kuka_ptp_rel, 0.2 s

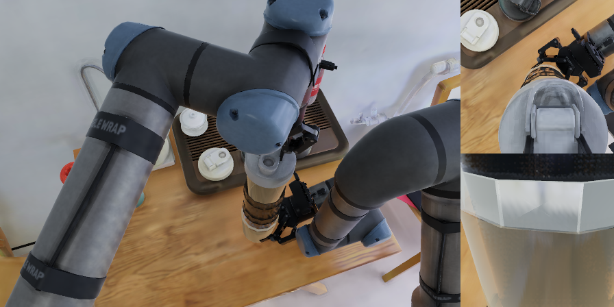R joints -90 -127 -142 0 160 -89, 366 -182 26, 1 94 -34, 100 -1 0, 78. L joints -130 -107 -56 -107 90 -5, 372 -191 416, -1 1 -100, -58 -81 0, 34. Camera 70 -12 1007, 47 -16 -87, -32 -95 0

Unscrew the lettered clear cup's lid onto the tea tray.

R: GRIP(37.6)
L: PTP_REL {A1 0.00, A2 0.41, A3 -2.25, A4 1.84, A5 0.00, A6 0.00}
L: GRIP(0.0)
